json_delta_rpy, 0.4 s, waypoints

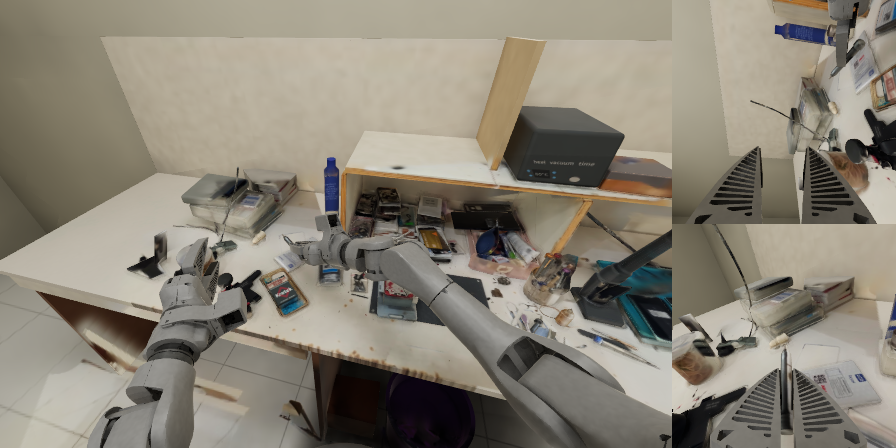R 679 148 93, 63 64 -45, 60 -76 -24, 14. L 487 302 233, 98 19 -9, -7 -12 -99, 58. Base. Camera 52 25 633, 81 0 -59, 0 -100 0

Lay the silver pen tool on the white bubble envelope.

{"right": {"position": {"x": 10.0, "y": 20.0, "z": -30.0}, "rotation": {"roll": -9.6, "pitch": -2.2, "yaw": 1.0}, "grip": 0.00}, "left": {"position": {"x": -0.2, "y": 0.2, "z": 0.1}, "rotation": {"roll": 0.4, "pitch": -0.1, "yaw": -0.1}, "grip": 0.49}, "base": {"forward": -0.5, "left": -0.1, "turn_left": -0.1}}
